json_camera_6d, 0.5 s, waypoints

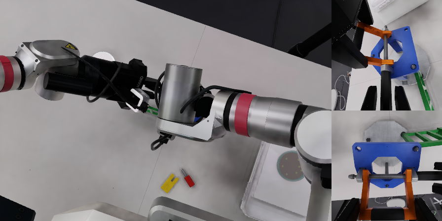R 53 -43 925, 12 -10 99, -89 -45 6, 75. L -34 -55 966, 83 14 54, -38 85 37, 24. Camera 1067, 0 -16 -99
{"right": {"position": [0.053, -0.043, 0.925], "rotation": [-0.440, 0.887, 0.139, -0.890, -0.451, 0.064], "gripper": 0.075}, "left": {"position": [-0.034, -0.055, 0.966], "rotation": [0.406, 0.512, -0.757, -0.384, 0.847, 0.368], "gripper": 0.024}}

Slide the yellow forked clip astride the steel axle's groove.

{"right": {"position": [0.053, -0.043, 0.925], "rotation": [-0.440, 0.887, 0.138, -0.890, -0.451, 0.063], "gripper": 0.088}, "left": {"position": [-0.033, -0.054, 0.966], "rotation": [0.404, 0.514, -0.757, -0.386, 0.846, 0.368], "gripper": 0.058}}
